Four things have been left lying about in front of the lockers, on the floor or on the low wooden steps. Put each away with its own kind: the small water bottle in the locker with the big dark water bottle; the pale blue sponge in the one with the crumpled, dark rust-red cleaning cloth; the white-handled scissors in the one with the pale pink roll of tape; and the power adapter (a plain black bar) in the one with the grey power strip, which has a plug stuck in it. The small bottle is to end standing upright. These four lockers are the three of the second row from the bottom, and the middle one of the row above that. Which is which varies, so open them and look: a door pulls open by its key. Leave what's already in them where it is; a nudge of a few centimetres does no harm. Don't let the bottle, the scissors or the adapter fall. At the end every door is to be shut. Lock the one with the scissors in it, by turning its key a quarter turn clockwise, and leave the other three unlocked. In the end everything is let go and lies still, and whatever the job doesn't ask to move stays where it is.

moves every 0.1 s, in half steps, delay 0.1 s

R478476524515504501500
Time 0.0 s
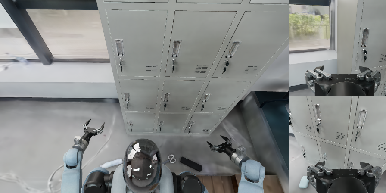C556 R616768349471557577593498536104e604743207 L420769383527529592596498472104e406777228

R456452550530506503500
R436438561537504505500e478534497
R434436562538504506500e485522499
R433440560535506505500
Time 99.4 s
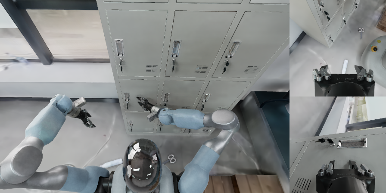C556 R488764423437538568482408534043e605688337 L420751370526596513551498414081e399645275

R503502509
R500500500
R500500500
hold
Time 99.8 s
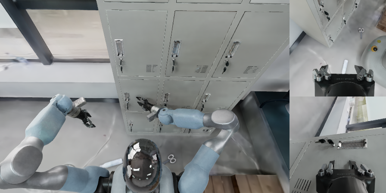C556 R488764423437538568481408534043e605688337 L420751370526596513551498414081e399645275

hold
R499476466
R498454431
R491464440
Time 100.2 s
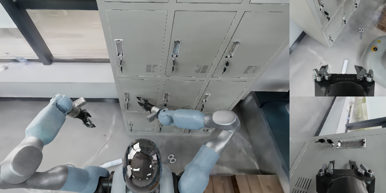C556 R489759418438538569482408534043e606687336 L420751370526596513551498414081e399645275

R492490471
R500502494
R501502497
R501504496
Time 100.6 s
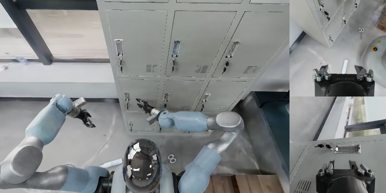C556 R488758415437538568482408534043e608685333 L420751370526596513551498414081e399645275

R501504496
R499502496
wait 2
R501504497499494496500e499492496
R506512494499486484500e492470490
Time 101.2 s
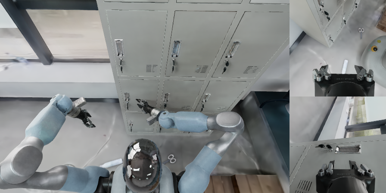C556 R487759413436539566480408535043e607682332 L420751370526596513551498414081e399645275

R527522498500478468500e483442480
R554530497501470453500e473418469
R601534505501472439500e469404456
R647526512501476426500e466400442
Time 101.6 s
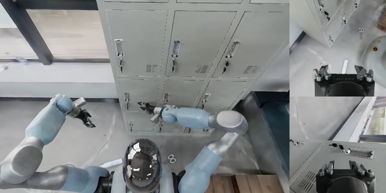C556 R497767410440561552445421529043e603670326 L420751370526596513551498414081e399645275

R681506520500482424500e466406435
R693484525500490430500e470420434
R676472522502496442500e475440443
R614472515503500463500e484464463
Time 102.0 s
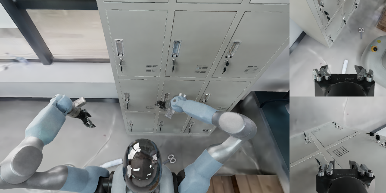C556 R533767412472584546412458522043e598655316 L420751370526596513551498414081e399645275

R547486508502502487500e493486485
R510494505
hold
R499498504
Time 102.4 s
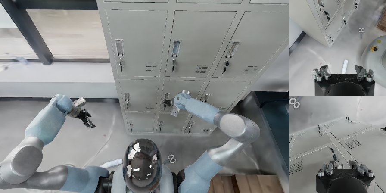C556 R539766413477585547410464522043e597652313 L420751370526596513551498414081e399645275

R499498504
R499498504
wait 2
R505518503495486478500e470496525
R520544508486460437500e414492566
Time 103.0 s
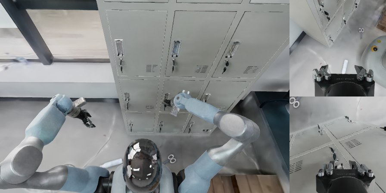C556 R540767413481587545407470519043e593651315 L420751370526596513551498414081e399645275

R518540517486456431500e400498575
R504516520493480466500e444502542
R501504510497498492500
R503500501
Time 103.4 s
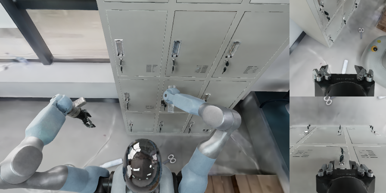C556 R542773415501593537400500502043e582651324 L420751370526596513551498414081e399645275

hold
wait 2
R496520508e498510513
R491558524e489530544
R490570528e483538552
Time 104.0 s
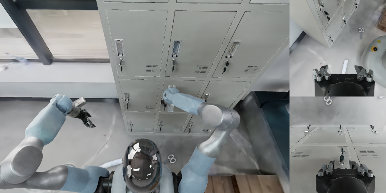C556 R541777418501593537400500502043e581653326 L420751370526596513551498414081e399645275

R494542515e490522528
R498508507
R499498504
hold
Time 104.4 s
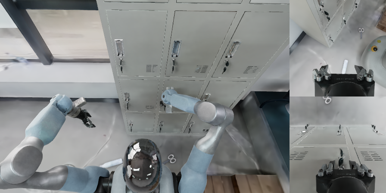C556 R541783419501593536400500502043e579656331 L420751370526596513551498414081e399645275

hold
hold
R500500500500500500460 L500500500499500498523
R500500500500500500460 L500500500499500498523
R500500500500500500468 L500502500500498500517
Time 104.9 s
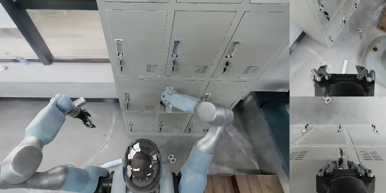C556 R542783419502593537400501502017e579656331 L420751370526596513551498414100e399645275

R491500499501498502484
R493500498501498502484
R494500500501500502484
R494500500
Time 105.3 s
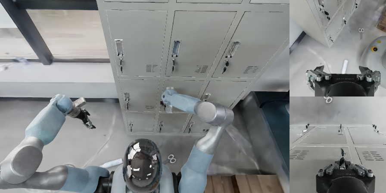C556 R542783419502593537400501502017e580656331 L420751370526596513551498414104e399645275

R494500487501494502490
R496500476501488502490
R497500465499484503490
R498500463499484503490
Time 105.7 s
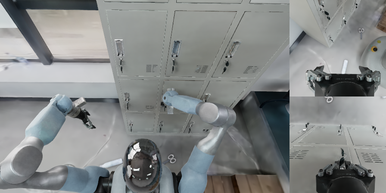C556 R542783416498593537400500495017e582656329 L420751370526596513552498414104e399645275

R499500465498486501490
R498500473498490501490
R500500475498490501490
R503500470500486500490
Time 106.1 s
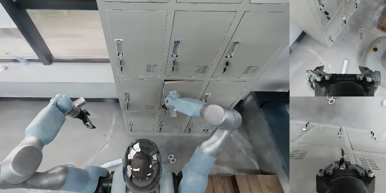C556 R542783412495593537401500487017e586655325 L420751370526596513552498414104e399645275

R503500465500486500490
R503500465498486501490
R505500465498486501490
R503500476499490503490
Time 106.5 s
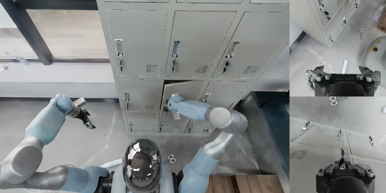C556 R544783405491593536403500476017e591654321 L420751370526596513552498414104e399645275

R504500475499490503490
R507500470500488500490
R508500468500486500490
R510500467498486501490
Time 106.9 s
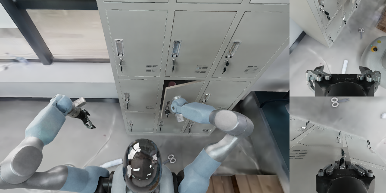C556 R545783401488593536405500469017e595654318 L420751370526596513552498414104e399645275

R510500467498486501490
R507500477500490500490
R508500479500490500490
R510500473500488500490e508492479
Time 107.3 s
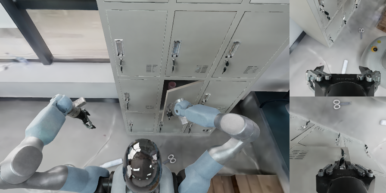C556 R547783397485593534408500460017e600654313 L420751370526596513552498414104e399645275

R513500470500486500490e508490474
R515500470498486501490
R515500470498486501490
R510500480500492500490
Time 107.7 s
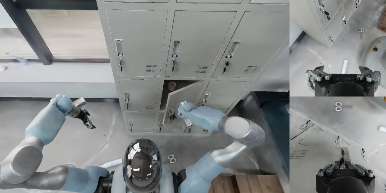C556 R550783391482593532413500451017e602654309 L420751370526596513552498414104e399644275

R511498482500492500490e501490483
R516500478500488500490e501490479 Le509494501
R519500475500486500490 Le509494501
R519498475500486500490
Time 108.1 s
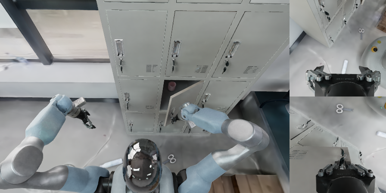C556 R553783387479593531417500444017e604653305 L420751370526596513552498414104e400644275

R519498475500486500490
R513500483500492500490e497490484
R512498485500492500490e494490487
R519500481499488498490
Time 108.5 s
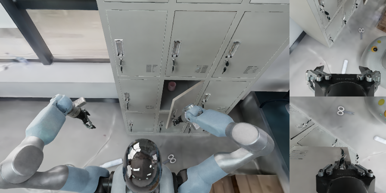C556 R556783383477593528422500437017e606653301 L420751370526596513552498414104e400644275

R520498479500488500490
R523498480500488500490
R523498480500486500490
R515498487503492501490
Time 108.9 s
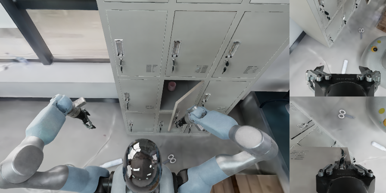C556 R561783379474593525429500429017e608653297 L420751370526596513552498414104e400644275

R513498489503492501490
R519498487500488500490
R522498484500486500490e532522475
R524498484500488500490e539528470
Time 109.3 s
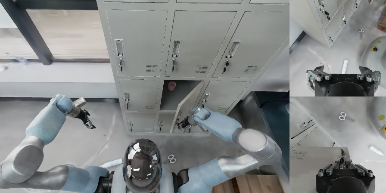C556 R564783376472593523435500424017e611655294 L420751370526596513552498414104e400644275

R523498486501488502490
R516498491501492502490
R516498492501492502490
R522498491502488499490e530526475
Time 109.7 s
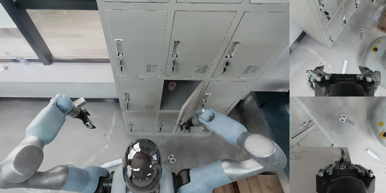C556 R568783373470593521442499419017e616658289 L420751370526596513552498414104e400644275

R526498489502488499490e535532472
R524498490501488502490
R526498489501488502490
R519498494500492500490e522524482
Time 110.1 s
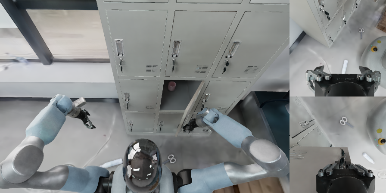C556 R573783370468593518450499413017e621662285 L420751370526596513552498414104e400644275

R520498496502492499490e527532480
R522498495503490501490
R525498494503488501490
R528498495500486500490
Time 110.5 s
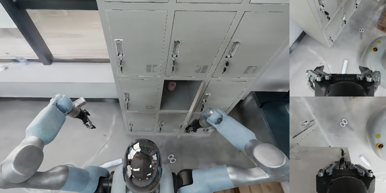C556 R578783368467593515457500410017e624667282 L420751370526596513552498414104e400644275

R530498494500486500490e524532484
R520498498502492499490e529540480
R517498501503494501490
R523498499503490501490
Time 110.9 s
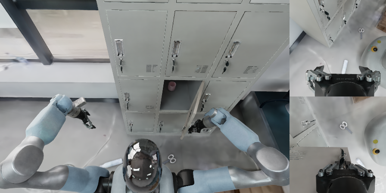C556 R583783366466593512465499406017e627671280 L420751370526596513552498414104e400644275

R529498499501486502490e518528490
R531498498500486500490e522536489
R528498501503488501490
R518498503503494501490
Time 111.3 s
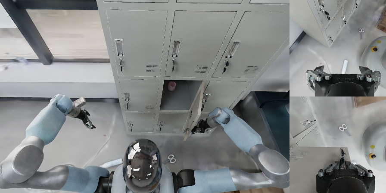C556 R588783365464593508475499403017e630675278 L420751370526596513552498414104e400644275

R520498504502492499490
R528498503502488499490e517534494
R531498505502488499490e521544493
R527498506503488501490
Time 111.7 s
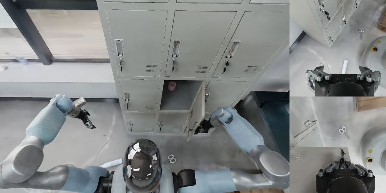C556 R593783364464593505483499401017e632679278 L420751370526596513552498414104e400644275

R531498505503486501490
R521498506503492501490
R519498506503494501490e509522501
R523498507502490499490e508522506
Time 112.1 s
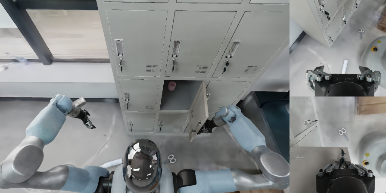C556 R598783363463593502491499400017e633682278 L420751370526596513552498414104e400644275

R526498508502488499490
R524498509503490501490
R522498510503492501490
R520500510502492499490
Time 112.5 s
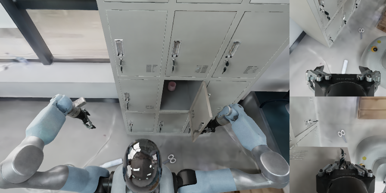C556 R603783363463593499501499400017e634684280 L420751370526596513552498414104e400644275

R518500509502494499490
R516498510502494499490
R516498510503494501490
R515498512
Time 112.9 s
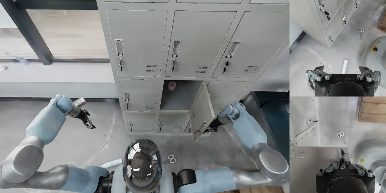C556 R606783364463593497506499400016e633684282 L420751370526596513552498414104e400644275

R512498511502496499490e494488513
R512500511e492484513
R512500511503496501490
R510498511
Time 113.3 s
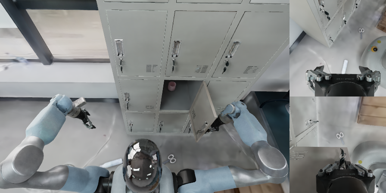C556 R609783364463593495510498400016e633682284 L420751370526596513552498414104e400644275

R510498511503498501490
R510498511504498499490
R510498511504498499490e491486511
R510498511503496501490e490484514
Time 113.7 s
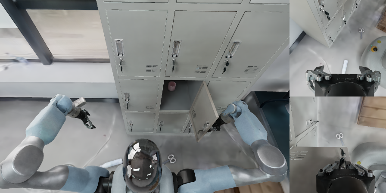C556 R611783364464593494512498401016e632682285 L420751370526596513552498414104e400644275

R510500511503496501490
R508500512
R508498510503498501490
R508498510
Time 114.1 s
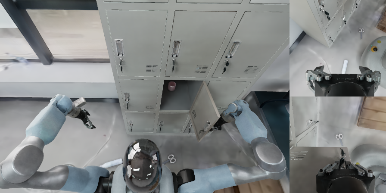C556 R613783365464593493516498401016e631680287 L420751370526596513552498414104e400644275

R503498509
R499498509
R499498509
R499498509
R499498509
R499498509
R499498509
R499498509
R499498509504500501526
R499496509504500501526
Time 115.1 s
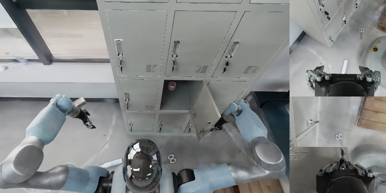C556 R613783365464593493516499401019e631680288 L420751370526596513552498414104e400644275

R511466509502502499522
R525438504500500500507
R521452508
R510484505e492484503
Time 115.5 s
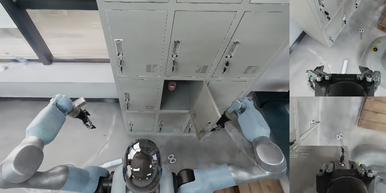C556 R616774367463593494516500401042e630679287 L420751370526596513552498414104e400644275

Re493488504
hold
hold
R502506499e499498504
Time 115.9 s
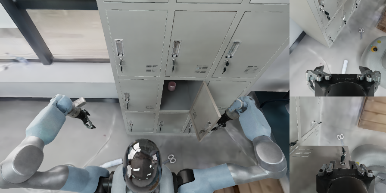C556 R616774366463593494516500401042e630677288 L420751370526596513552498414104e400644275

R509520501497504497500e497498511
R515540501494506494500e494500525
R523562501491508490500e492502539
R530582496488510489500e489504550
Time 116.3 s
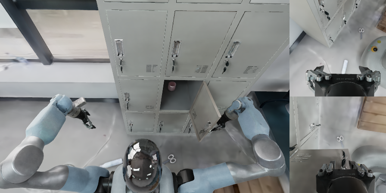C556 R619781367467594493512496401042e629678292 L420751370526596513552498414104e400644275

R539600491487510485500e488510559
R547618484486510482500e487518568
R551630477483508480500e483528577
R556642465482506478500e481538582
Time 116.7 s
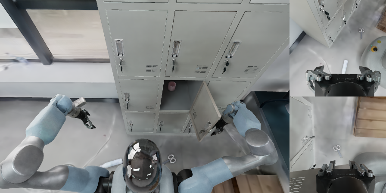C556 R627804366477596486504487401042e626681305 L420751370526596513552498414104e400644275

R561650455484504476500e480550585
R562656439481500475500e479562583
R562660427481496475500e478578581
R559662417484492476500e476590575
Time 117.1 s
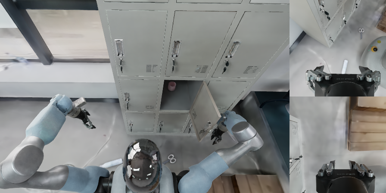C556 R640835356494597476500476403042e622693321 L420751370526596513552498414104e400644275

R555658404482490478500e475598565
R549652393483486480500e474608555
R543646387484482482500e474612542
R532636380485482486500e475614532
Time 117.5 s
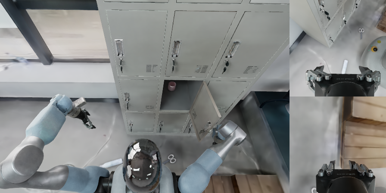C556 R650866337511594467505466406042e617714332 L420751370526596513552498414104e400644275

R523626379486480490500e475612519
R518614376487480494500e475608508
R509602381489482497500e477602499
R505586389489482497500e479590492
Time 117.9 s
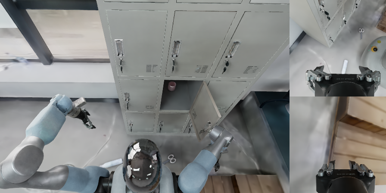C556 R653890314520591462516459410042e612734335 L420751370526596513552498414104e400644275

R501572401491484499500e483578487
R496556419494488500500e485562486
R496540438494492502500e488546489
R496522463496494501500e493528492
